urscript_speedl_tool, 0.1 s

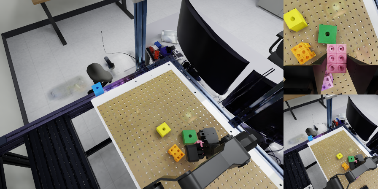R 257 685 138, -4 95 30, 99 0 13, 36. Camera 754, 0 86 51, 100 0 0

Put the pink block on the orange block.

speedl(in_tool([0.049, -0.188, -0.020, 0.30, 0.04, -0.98]), a=5)
rq_move(255)
